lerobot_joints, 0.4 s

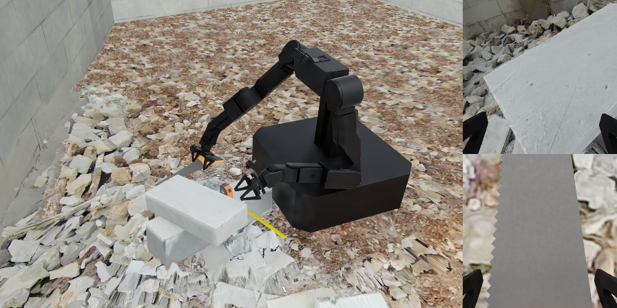R joints -32 27 38 -11 -23 32 4, 448 -406 15, 46 17 -87, 36 -93 1, 99. L joints -4 -12 -4 106 -6 -3 -32, 441 238 309, 94 2 -35, -10 -95 -31, 99. Camera 891 1434 1375, -27 -78 -56, -95 33 0
{"right_j1.pos": -32.2, "right_j2.pos": 26.9, "right_j3.pos": 37.9, "right_j4.pos": -11.0, "right_j5.pos": -23.3, "right_j6.pos": 32.2, "right_j7.pos": 4.0, "right_grip.pos": 99, "left_j1.pos": -4.0, "left_j2.pos": -11.9, "left_j3.pos": -4.3, "left_j4.pos": 105.7, "left_j5.pos": -6.3, "left_j6.pos": -2.8, "left_j7.pos": -31.9, "left_grip.pos": 99}

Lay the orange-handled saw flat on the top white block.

{"right_j1.pos": -33.9, "right_j2.pos": 25.7, "right_j3.pos": 38.9, "right_j4.pos": -6.8, "right_j5.pos": -22.2, "right_j6.pos": 33.1, "right_j7.pos": 1.5, "right_grip.pos": 100, "left_j1.pos": -4.0, "left_j2.pos": -11.9, "left_j3.pos": -4.3, "left_j4.pos": 105.7, "left_j5.pos": -6.3, "left_j6.pos": -2.8, "left_j7.pos": -31.9, "left_grip.pos": 99}
